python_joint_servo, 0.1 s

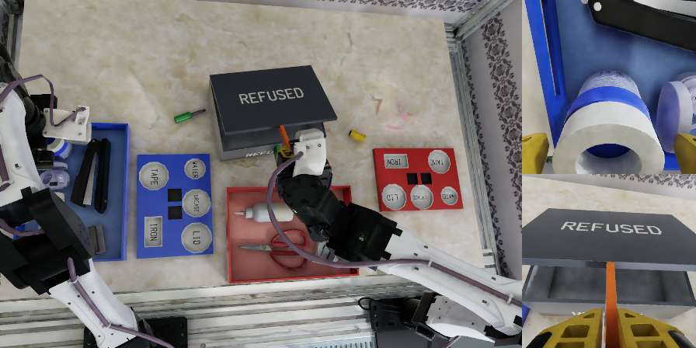R joints 55 97 71 -16 38 27, 342 6 186, 84 11 -53, 16 -98 5, 8. L joints 26 129 113 -75 0 112, 399 474 74, -2 0 -100, -100 -1 2, 80. Camera 153 202 860, 20 -19 -96, -5 -98 19
right.servo_j([0.964, 1.701, 1.233, -0.277, 0.670, 0.464])
right.gripper.move(0.008)
left.servo_j([0.447, 2.245, 1.968, -1.308, 0.007, 1.962])
left.gripper.move(0.080)

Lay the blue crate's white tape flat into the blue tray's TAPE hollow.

right.servo_j([0.931, 1.680, 1.306, -0.144, 0.717, 0.364])
right.gripper.move(0.003)
left.servo_j([0.445, 2.225, 1.971, -1.309, 0.010, 1.960])
